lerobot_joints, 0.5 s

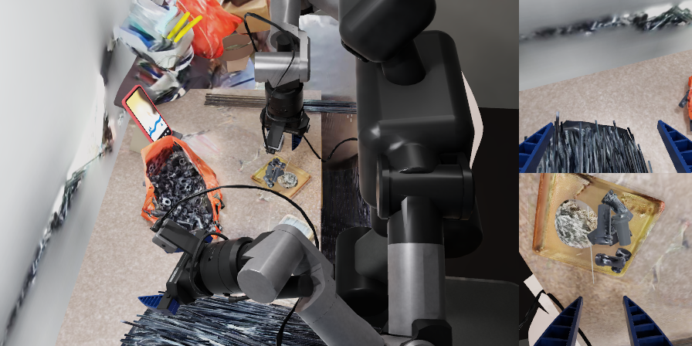R joints -83 -66 77 -137 96 -89 105, 231 -193 81, -2 -14 -99, 97 -25 2, 40. L joints -2 61 25 -132 -117 -70 -103, 440 316 235, 78 -23 -58, -26 -96 2, 102. Camera 203 860 1133, 6 -67 -74, -100 -8 -1
{"right_j1.pos": -82.9, "right_j2.pos": -66.3, "right_j3.pos": 77.2, "right_j4.pos": -136.9, "right_j5.pos": 95.7, "right_j6.pos": -88.6, "right_j7.pos": 105.3, "right_grip.pos": 39, "left_j1.pos": -2.4, "left_j2.pos": 60.8, "left_j3.pos": 25.3, "left_j4.pos": -131.9, "left_j5.pos": -116.6, "left_j6.pos": -70.5, "left_j7.pos": -103.1, "left_grip.pos": 100}

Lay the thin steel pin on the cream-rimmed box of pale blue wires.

{"right_j1.pos": -89.9, "right_j2.pos": -64.2, "right_j3.pos": 85.3, "right_j4.pos": -135.8, "right_j5.pos": 93.6, "right_j6.pos": -84.7, "right_j7.pos": 105.7, "right_grip.pos": 39, "left_j1.pos": -2.4, "left_j2.pos": 60.8, "left_j3.pos": 25.3, "left_j4.pos": -131.9, "left_j5.pos": -116.6, "left_j6.pos": -70.5, "left_j7.pos": -103.1, "left_grip.pos": 100}
